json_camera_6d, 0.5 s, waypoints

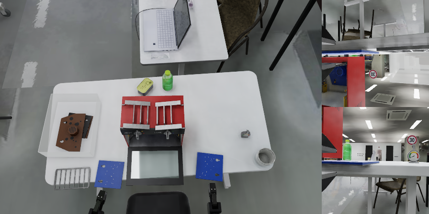R 249 391 1280, -1 -88 47, 5 47 88, 31. L -282 424 1273, 23 -86 45, 1 -46 -89, 30. Camera 1329, -2 -45 -89
{"right": {"position": [0.249, 0.391, 1.280], "rotation": [0.999, -0.028, -0.038, 0.047, 0.471, 0.881], "gripper": 0.031}, "left": {"position": [-0.282, 0.424, 1.273], "rotation": [-0.973, -0.208, 0.099, 0.007, -0.460, -0.888], "gripper": 0.030}}

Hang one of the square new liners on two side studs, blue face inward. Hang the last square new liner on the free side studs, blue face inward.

{"right": {"position": [0.248, 0.353, 1.304], "rotation": [1.000, -0.014, -0.025, 0.029, 0.453, 0.891], "gripper": 0.000}, "left": {"position": [-0.272, 0.389, 1.298], "rotation": [-0.975, -0.184, 0.121, -0.025, -0.452, -0.892], "gripper": 0.000}}
